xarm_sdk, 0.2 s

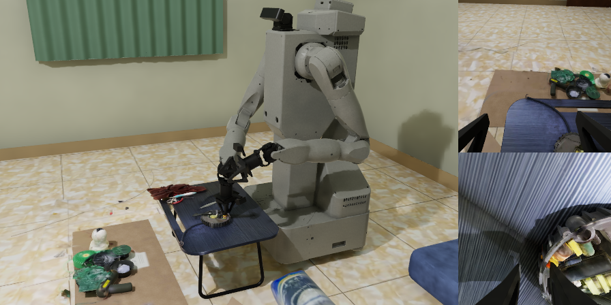R 398 107 24, 0 -1 -100, 90 44 0, 30. L 451 255 271, 94 3 -35, 3 -100 1, 89. Camera 957 1705 930, -32 -88 -34, -94 34 0
right.set_servo_cartesian([398.3, 106.7, 23.8, -179.8, 0.4, 115.9])
right.set_gripper_position(279)
left.set_servo_cartesian([450.7, 254.7, 270.5, 178.2, -69.4, 3.7])
left.set_gripper_position(841)

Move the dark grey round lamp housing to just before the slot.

right.set_servo_cartesian([398.7, 107.5, 23.0, -179.8, 0.1, 116.0])
right.set_gripper_position(281)
left.set_servo_cartesian([449.7, 254.7, 268.5, 178.2, -69.3, 3.7])
